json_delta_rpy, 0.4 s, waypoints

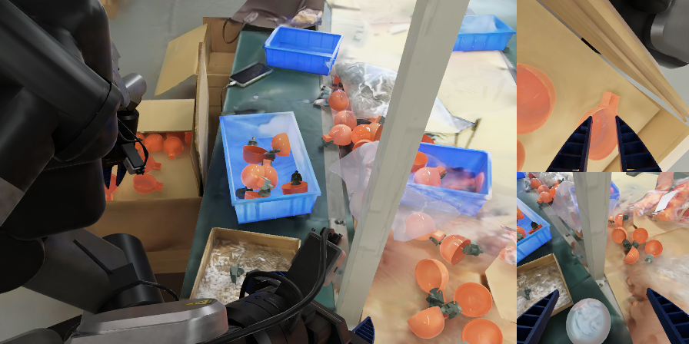R 241 -405 259, 74 33 -59, 41 -91 0, 102. L 69 345 -82, -34 -7 -94, -88 -33 34, 26. Camera 14 -645 774, 34 66 -67, 89 -46 0

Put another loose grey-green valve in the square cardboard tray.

{"left": {"position": {"x": 5.1, "y": 1.8, "z": 13.5}, "rotation": {"roll": 0.1, "pitch": 0.0, "yaw": 0.0}, "grip": 0.26}}
